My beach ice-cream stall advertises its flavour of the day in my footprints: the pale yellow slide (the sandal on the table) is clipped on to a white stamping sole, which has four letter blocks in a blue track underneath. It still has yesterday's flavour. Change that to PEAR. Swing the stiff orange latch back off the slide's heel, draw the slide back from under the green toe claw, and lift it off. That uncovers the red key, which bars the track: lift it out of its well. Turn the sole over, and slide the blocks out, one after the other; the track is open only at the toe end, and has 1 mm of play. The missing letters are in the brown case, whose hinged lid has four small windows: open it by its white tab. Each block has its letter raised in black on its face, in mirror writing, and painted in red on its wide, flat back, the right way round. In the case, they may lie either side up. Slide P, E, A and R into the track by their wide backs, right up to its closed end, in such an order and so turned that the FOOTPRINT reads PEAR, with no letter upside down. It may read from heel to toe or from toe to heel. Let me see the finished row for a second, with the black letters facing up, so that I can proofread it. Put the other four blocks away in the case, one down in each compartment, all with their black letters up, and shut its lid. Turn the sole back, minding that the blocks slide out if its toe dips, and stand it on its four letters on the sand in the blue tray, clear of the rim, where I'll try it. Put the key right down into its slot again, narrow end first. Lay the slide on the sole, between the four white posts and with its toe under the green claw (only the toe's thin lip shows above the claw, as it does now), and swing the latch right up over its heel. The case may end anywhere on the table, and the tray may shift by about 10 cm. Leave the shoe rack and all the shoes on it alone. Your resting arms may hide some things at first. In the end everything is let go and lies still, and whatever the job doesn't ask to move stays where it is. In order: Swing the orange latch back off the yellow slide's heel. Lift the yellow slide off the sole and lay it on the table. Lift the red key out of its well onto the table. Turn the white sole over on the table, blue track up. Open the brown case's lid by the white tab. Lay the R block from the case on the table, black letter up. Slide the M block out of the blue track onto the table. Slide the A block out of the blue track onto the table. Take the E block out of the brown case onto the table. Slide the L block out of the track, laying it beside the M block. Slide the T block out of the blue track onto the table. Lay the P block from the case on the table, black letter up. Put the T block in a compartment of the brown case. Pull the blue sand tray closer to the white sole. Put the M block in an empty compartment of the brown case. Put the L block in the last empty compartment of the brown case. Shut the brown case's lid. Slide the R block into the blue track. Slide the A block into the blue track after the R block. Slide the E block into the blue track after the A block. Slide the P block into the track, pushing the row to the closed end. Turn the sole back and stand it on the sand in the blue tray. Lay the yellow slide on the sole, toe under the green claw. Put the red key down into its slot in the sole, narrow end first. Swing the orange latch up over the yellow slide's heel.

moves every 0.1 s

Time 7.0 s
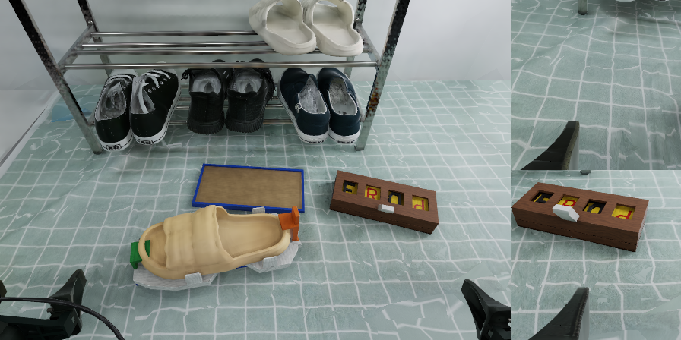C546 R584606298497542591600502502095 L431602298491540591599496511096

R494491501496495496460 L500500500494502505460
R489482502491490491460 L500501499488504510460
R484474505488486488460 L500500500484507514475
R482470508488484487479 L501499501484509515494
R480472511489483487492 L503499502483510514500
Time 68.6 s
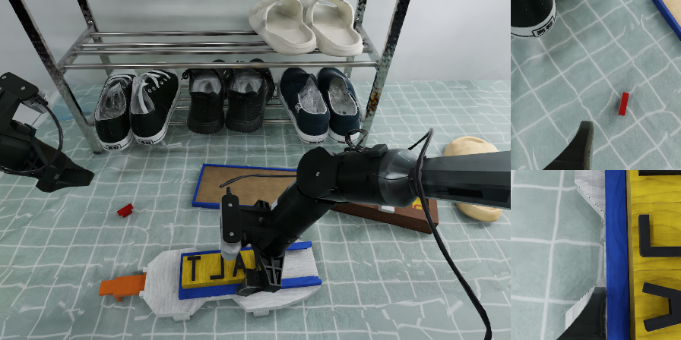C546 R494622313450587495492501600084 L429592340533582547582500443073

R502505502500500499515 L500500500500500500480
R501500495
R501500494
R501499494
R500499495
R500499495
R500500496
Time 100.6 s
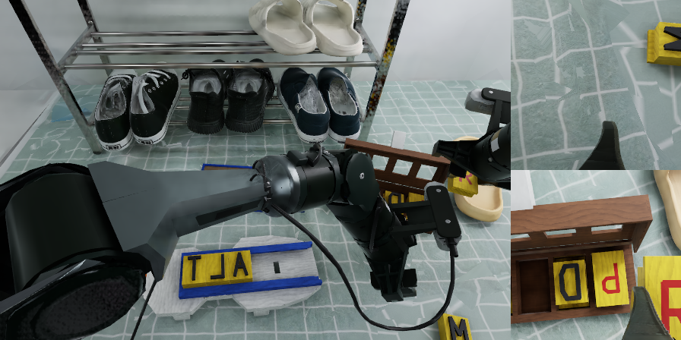C546 R587598341519587546592501461036 L555613306556582490482500402058

L461495518499497501500
L471495514
L470495512499498500500
L466495511499497500500
L459495512499497501500
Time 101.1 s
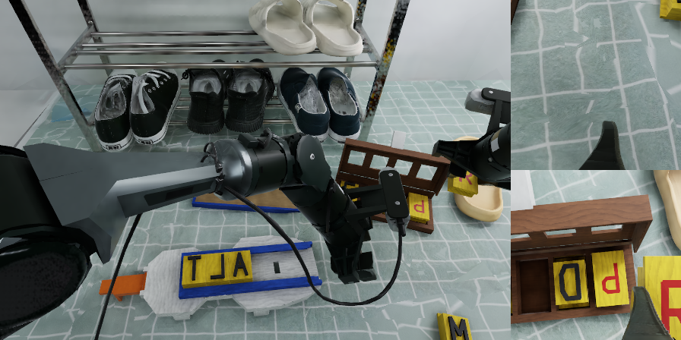C546 R587598341519587546592501461036 L542612312556582492487499401058

L469495510
R494512499500498499490 L468496508500497500500
R488523499499496499490 L464496506500497500500
R483532499499495500490 L458497506499496500500
R486527500499495500490 L468496506499497500500
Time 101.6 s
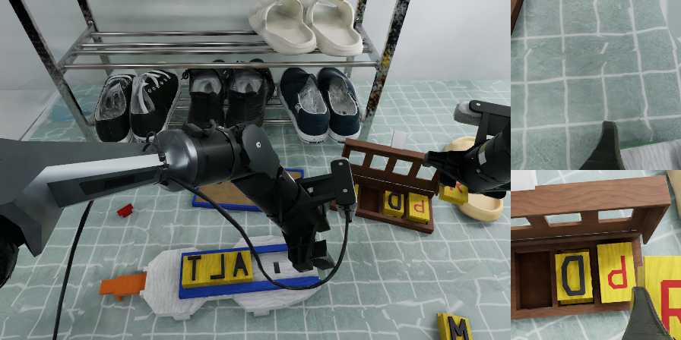C546 R584604340518587545593500462036 L527611316556583495493499400058

R487525501500495500490 L467497504500497500500
R486524501501494499490 L463498501500496500500
R484527500500494499490 L458498499499496499500
R487521500500495500490 L468498500499497499500
R492513500500497500490 L468498498500496499500
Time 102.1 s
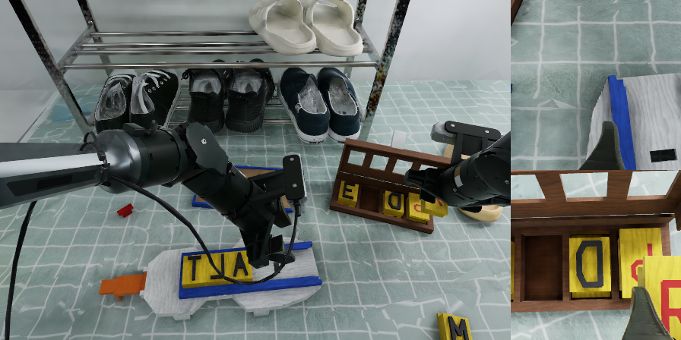C546 R580612341516587546594500467036 L513611318556583499499500400058

R495507499 L464499494500496499500
R497505499 L461500492499496499500
R497505498 L470499495500496499500
R497505498 L475499493500497499500
R497505498 L478500492499497499500
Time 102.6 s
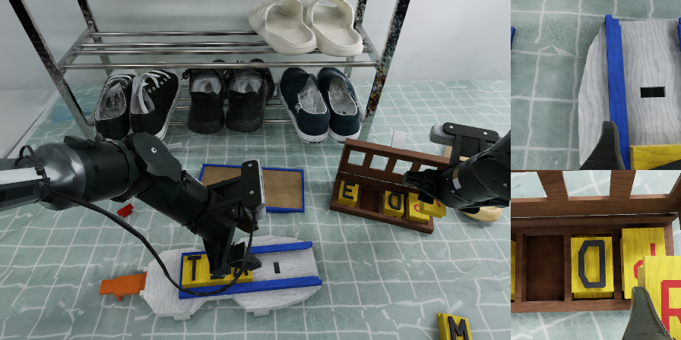C546 R580613341516587547594501467036 L500612315557582503505500400058

R498504499 L480500492
R499502500 L482500493499498499500
L486499493500498499500
L489499492
L490499494
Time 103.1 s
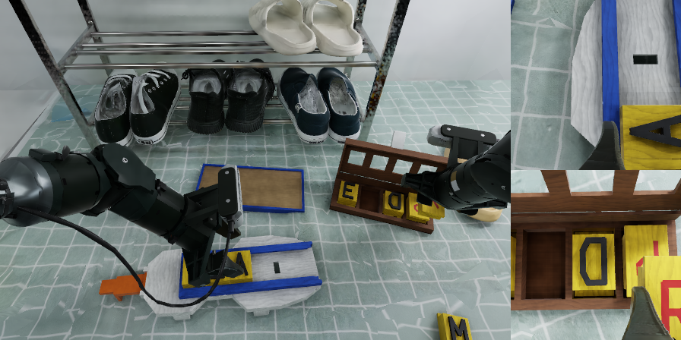C546 R579613340515587546595500468036 L494613313557582505508500400058

L490499496499499499500
L491499496
L491499494499499499500
L494498494
L497498495
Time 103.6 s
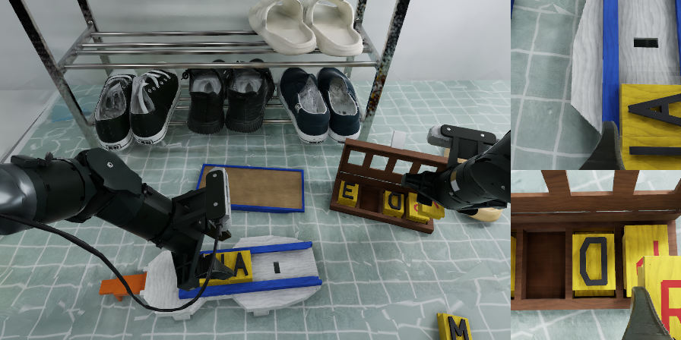C546 R579613340515587546595500468036 L490613313557582506510501400058

L499498497
L499498497
L499498497
L499498496
L500499497
L500499498
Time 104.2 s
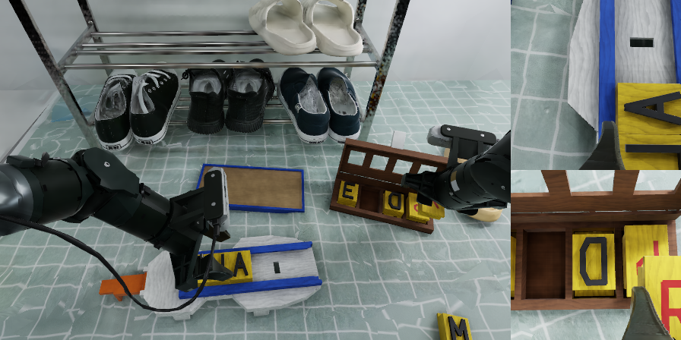C546 R579613340515587546595500468036 L490612312557582506509500400058

hold
hold
hold
hold
L508505501
L513509501
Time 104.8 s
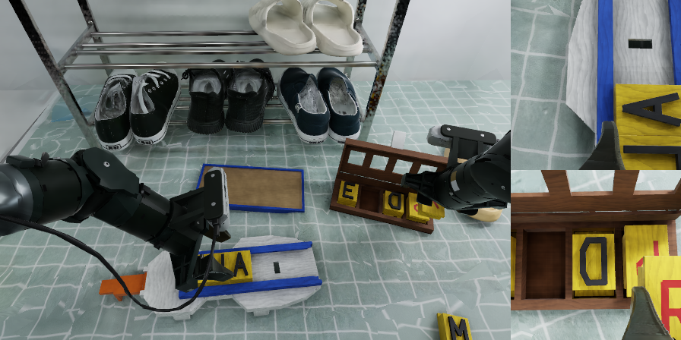C546 R579613340515587546595500468036 L491613312558582505509500400058

L516512502
L515513503
L511510504
L508509503
L506510503
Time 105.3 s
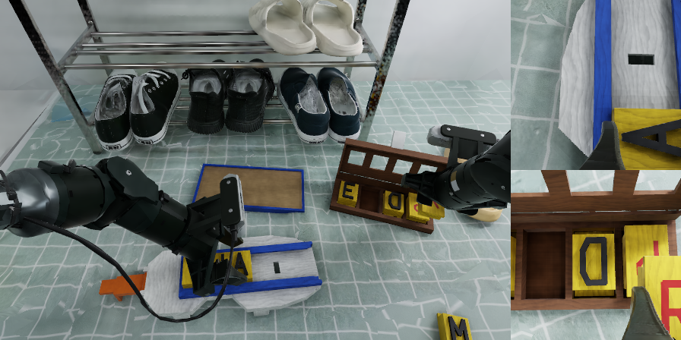C546 R579613340515587546595500468036 L495616312558581505510499400058

L505511503
L503512502
L502513501
L501512501
L501509501
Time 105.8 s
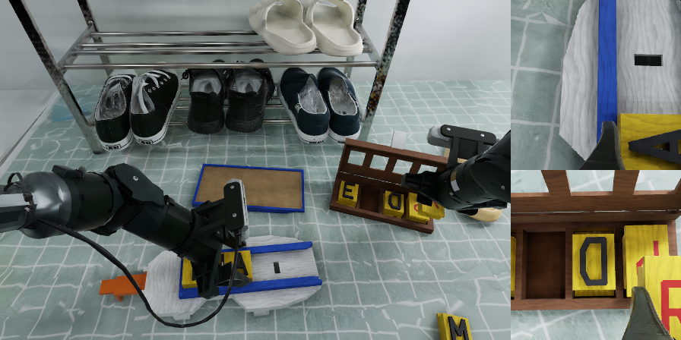C546 R579613340515587546595500468036 L496619312558581506510500400058

L501506500
L501505500
L501505500
L500505500
L500504500
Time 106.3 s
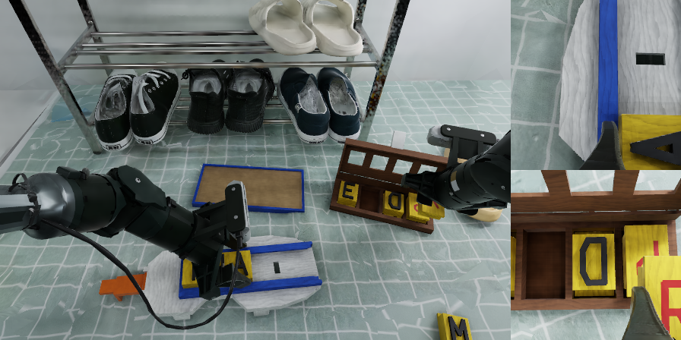C546 R579613340515587546595500468036 L496620312558582506510500400058

L500503500
hold
hold
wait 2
L500500500499501500495
L500500500499501500495
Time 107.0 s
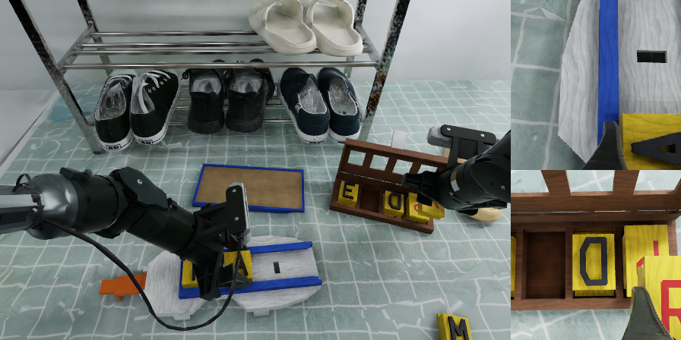C546 R579613340515587546595500468036 L496621312557582505510500400055

L500499500500500500495
L500498500500501500495
L500498500500501500495
L500498500500501500495
L500498501500500500495
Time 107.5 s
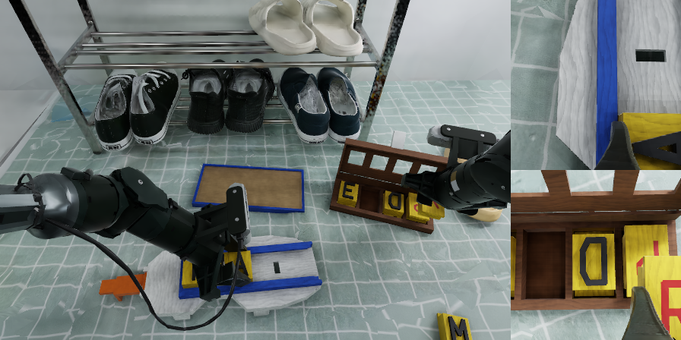C546 R579613340515587546595500468036 L496621312557582505509500400048

L500498501500500500495
L501499501500500500495
L501499500500500500495
L500499500500500500509
hold
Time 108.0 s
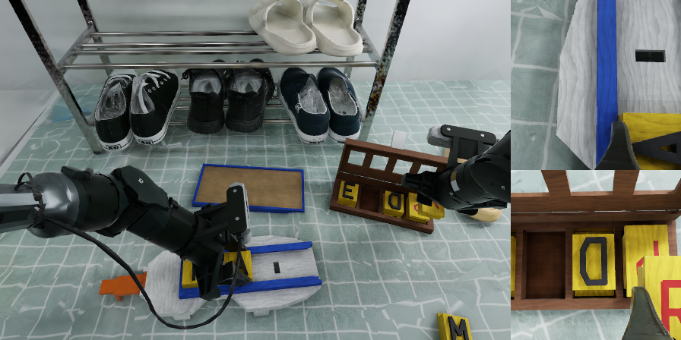C546 R579613340515587546595500468036 L496620312557582505509499400048

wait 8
L506500502501499499500
L512501503
L525500504
L536500506
L541500507
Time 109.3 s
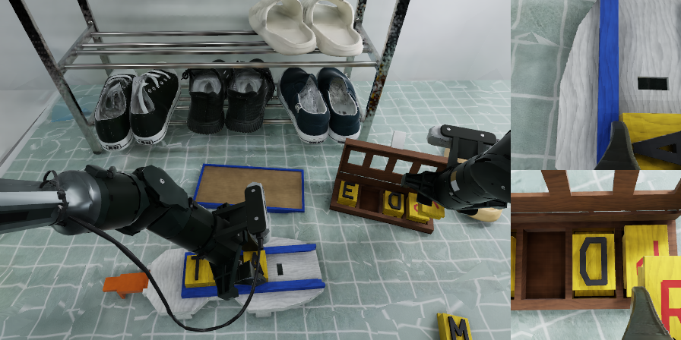C546 R579613340515587546595500468036 L504620312557582504508499400048

L542499508
L542499508
L543499508
L541498508
L538498507
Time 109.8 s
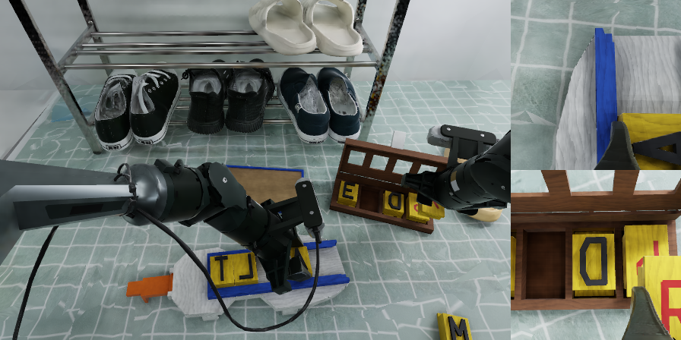C546 R579613340515587546595500468036 L521620314557582503508498400048

L525498506
L522498506502498499500
L521498506503498499500
L522497507503498499500
L518497506503498499500
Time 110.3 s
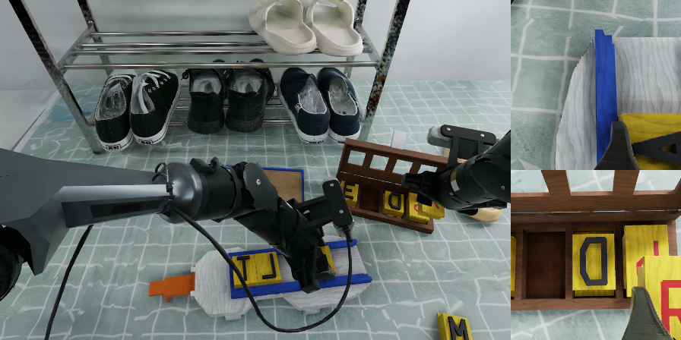C546 R579613340515587546595500468036 L529620314557582503508498400048

L515497506
L514497506
L514497505
L514497505
L513497505
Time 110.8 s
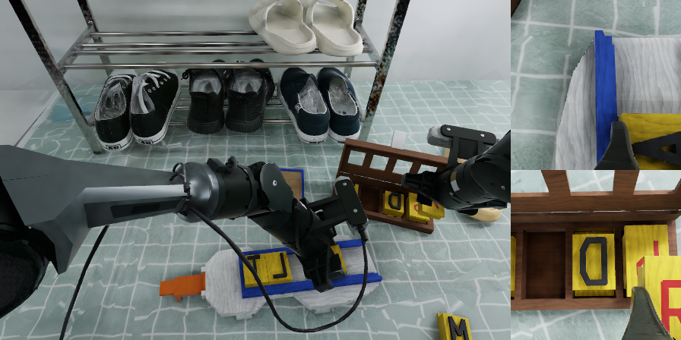C546 R579613340515587546595500468036 L534620315556583503508498400048

L513497505
L511497505
L509497505
L506497505
L505497504
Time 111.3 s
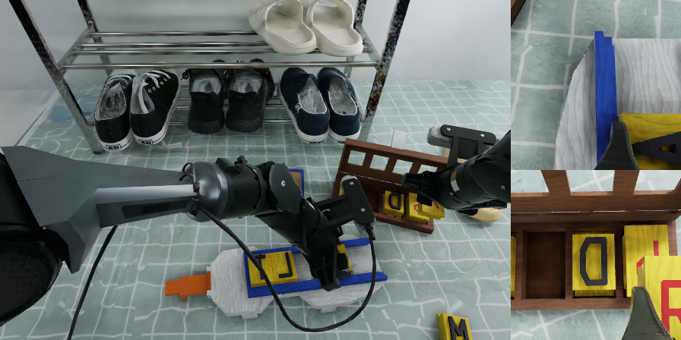C546 R579613340515587546595500468036 L536620315556583503509498400048

L505497504
L505497504
L504497504
L503498503
L502498503
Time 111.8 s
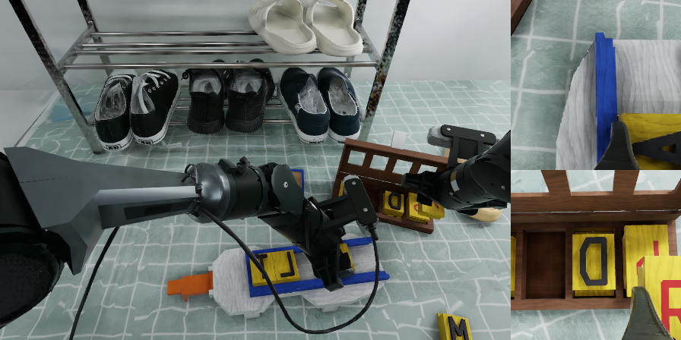C546 R579613340515587546595500468036 L537620315557582505509500400048

L501498503
L500499502
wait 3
L502501502499498500500
L504502504500496499500
L497501502500496499500
L488499500
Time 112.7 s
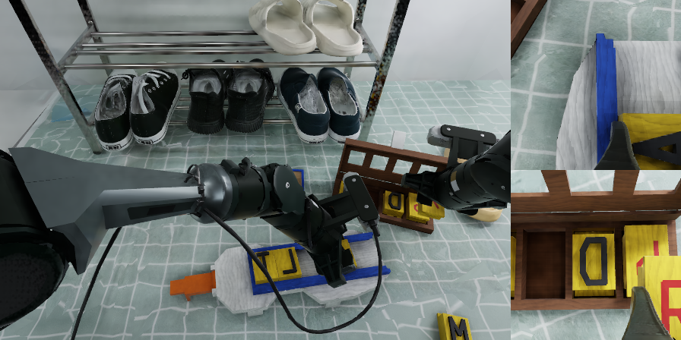C546 R579613340515587546595500468036 L537620317558581508513501401048

L494499498
L501500497
L506501498
L508501499
L506501497
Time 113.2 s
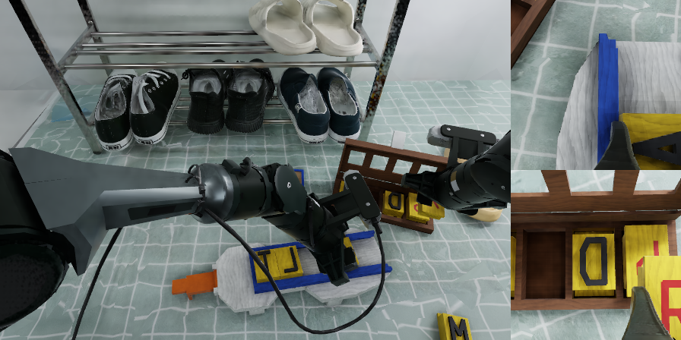C546 R579613340515587546595500468036 L538619318558581509514501401048

L506501497
L507501497
L508501498
L508500497
L506501497
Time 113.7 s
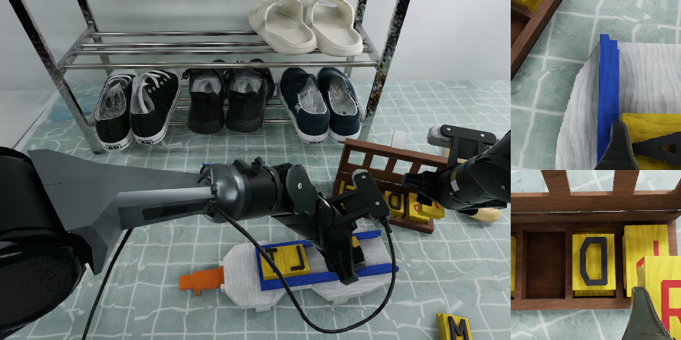C546 R579613340515587546595500468036 L542619318558581509514501401048

L503501496
L501501496
L500501496
L500501496
L500501496
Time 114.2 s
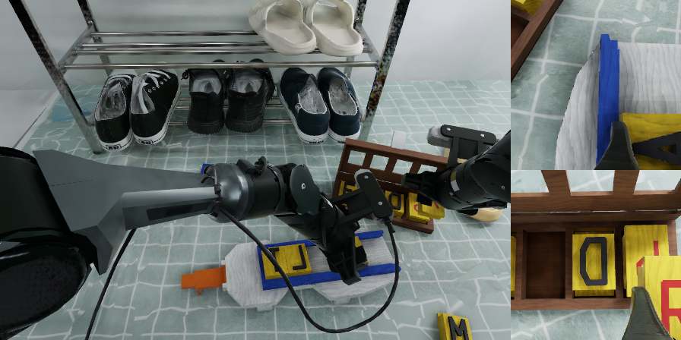C546 R579613340515587546595500468036 L542619318558581509514501401048

L500501496
L499501497
L499501498
L499501498
L499501498
hold
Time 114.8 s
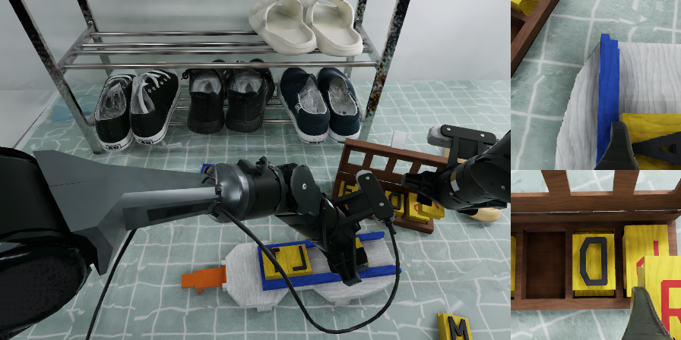C546 R579613340515587546595500468036 L542619317558581508513501401048

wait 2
L503503485499506501490
L506506470499512502490
L506506468500513502490
L507509463499514502490
L507510460499514502490
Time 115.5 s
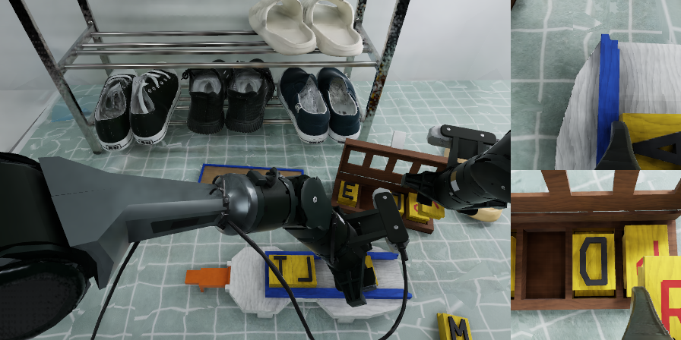C546 R579613340515587546595500468036 L544620310557582502501502400048

L505511463498513503490
L505513461498513503490
L503515463497512504490
L501516465497512504490
L499517469497510504490
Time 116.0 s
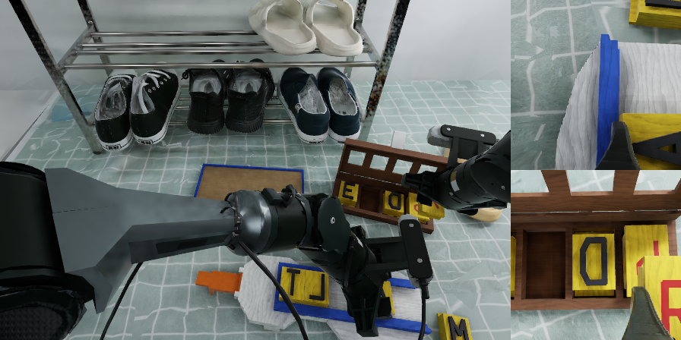C546 R579613340515587546595500468036 L549620299557582495486504401048

L498521474497508504490
L497524477497507505490
L496526479496506505490
L495527480496505505490
L494530481496504505490
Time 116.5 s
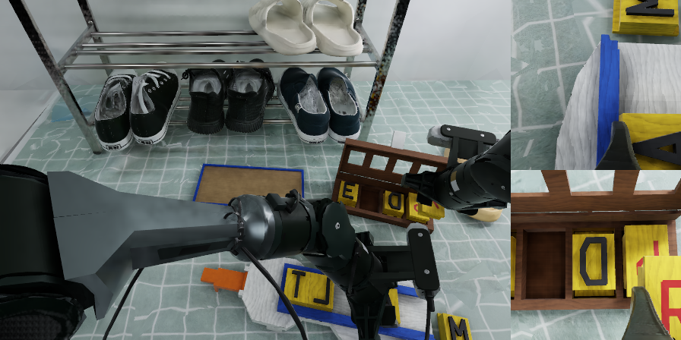C546 R579613340515587546595500468036 L550620296558581494481506402048

L494533482496503506490
L493535483495503506490
L492538483495503507490
L492538483495503507490
L491537483496503507490
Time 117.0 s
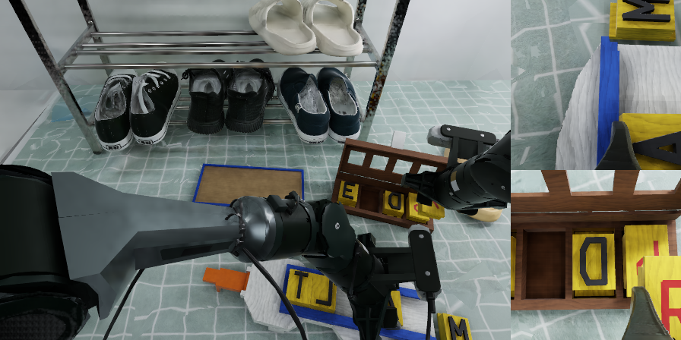C546 R579613340515587546595500468036 L550620296559580492480505402048

L490537483496503508490
L490537483496503508490
L490537484496503508490
L490536483496503508490
L490536483496503508490
L490536484496503508490
L490536483496503508490
L490536483496503508490
L489537483496503508490
L489536483496503508490
L490536483496503508490
L500500500500500500490
hold
L499504498
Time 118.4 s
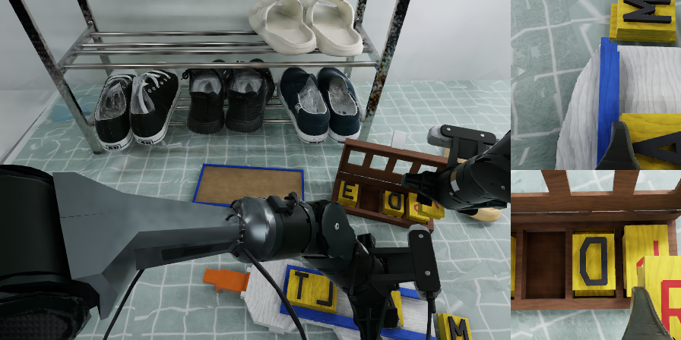C546 R579613340515587546595500468036 L551620296559580492481505402048

L499504499
L499504499
L494504502500499501490
L489503505500498500490
L483503506500497501490
L480504508500497501490
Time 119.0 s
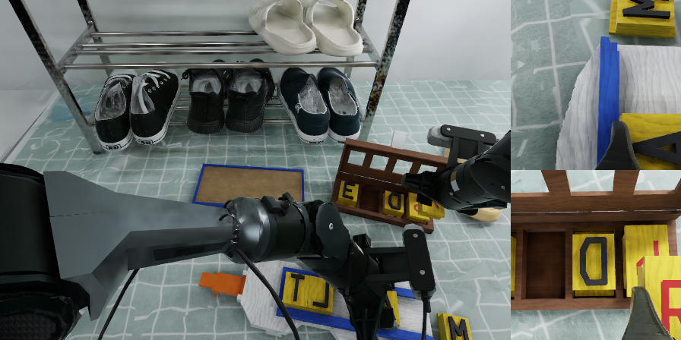C546 R579613340515587546595500468036 L549620296560580493482504402048

L474504512501495501490
L470504516501494501490
L465503519501493501490
L463503520502493501490
L462503521502493500490
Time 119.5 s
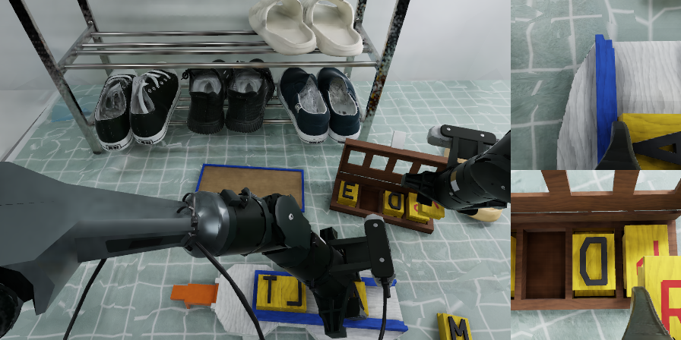C546 R579613340515587546595500468036 L538620300559580496490503401048

L462502521502492500490
L462502521502492500490
L462502521502492501490
L462502521502492501490
L464502520502492501490
